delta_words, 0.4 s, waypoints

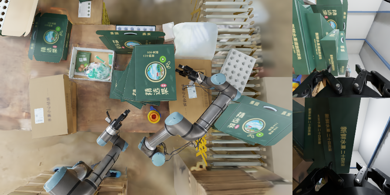R 241 861 314, -89 0 46, 0 -100 0, 88. L -135 865 -20, 65 0 76, 0 -100 0, 87. Camera 1225, 0 100 9, 100 0 0

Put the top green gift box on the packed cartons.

R left 48 away 20 cw 1 close 4 L left 28 away 12 cw 12 open 1
